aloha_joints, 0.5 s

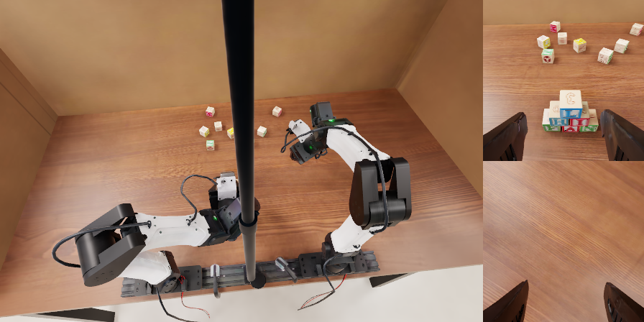R joints 1 90 63 -41 -12 -28, 355 -210 130, 36 22 -90, 52 -86 0, 59. L joints -66 78 28 5 -60 -40, 249 53 147, 94 2 -35, 2 -100 -1, 59. Camera -166 21 901, 55 -3 -83, -10 -100 -3
[-1.148, 1.356, 0.495, 0.089, -1.051, -0.697, 0.63, 0.010, 1.567, 1.099, -0.720, -0.217, -0.496, 0.63]

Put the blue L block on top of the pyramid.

[-1.143, 1.349, 0.520, 0.086, -1.045, -0.695, 0.63, 0.010, 1.567, 1.099, -0.720, -0.217, -0.496, 0.63]
